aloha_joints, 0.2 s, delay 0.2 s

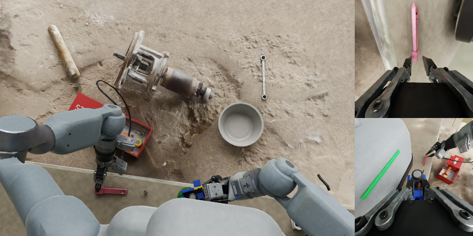R joints -65 42 -18 113 -7 -6 -56, 128 3 301, -25 70 -66, 94 34 0, 17. L joints 21 -47 73 -70 -4 33 72, 123 320 133, -66 14 -74, -75 -6 66, 27. Camera 100 44 1551, 21 3 -98, 14 -99 0
[0.368, -0.823, 1.270, -1.230, -0.067, 0.569, 1.263, 0.27, -1.130, 0.728, -0.308, 1.968, -0.115, -0.106, -0.983, 0.17]

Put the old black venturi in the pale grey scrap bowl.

[0.360, -0.822, 1.272, -1.232, -0.068, 0.569, 1.272, 0.27, -1.129, 0.717, -0.300, 1.988, -0.105, -0.118, -0.990, 0.00]
